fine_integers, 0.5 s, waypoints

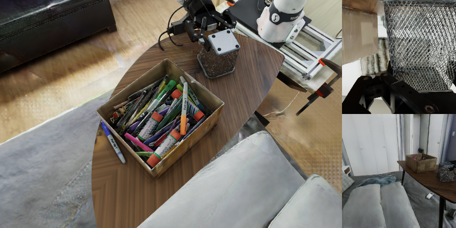R 433 21 93, 34 93 -12, -94 35 0, 76. Camera 848 274 581, -30 -34 -89, -74 67 -1
43337,2109,9299,-10158,14514,8997,7613

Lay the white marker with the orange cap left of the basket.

43100,1174,12207,-10232,14729,8950,8800
